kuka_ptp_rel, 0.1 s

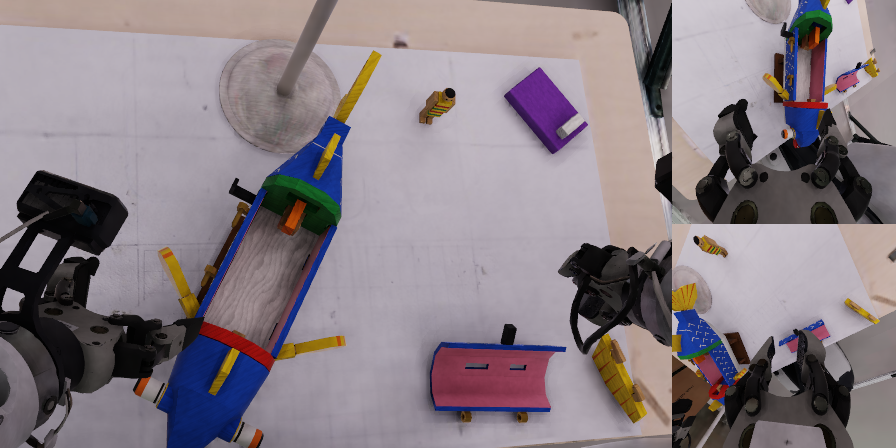R joints 19 -33 -58 -132 95 34 -49, 278 -246 188, 33 -5 -94, -59 -79 -16, 32. L joints 115 -44 -80 -123 35 -4 -37, 261 171 187, 41 -56 -72, -41 -82 40, 89. Camera 147 199 852, 26 -28 -92, -8 -96 27

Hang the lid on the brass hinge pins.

R: PTP_REL {A1 -1.86, A2 0.38, A3 0.98, A4 0.43, A5 2.76, A6 -2.77, A7 -1.54}
R: GRIP(31.3)
L: PTP_REL {A1 -0.29, A2 0.20, A3 0.27, A4 3.95, A5 -0.20, A6 -6.52, A7 3.22}
L: GRIP(90.2)
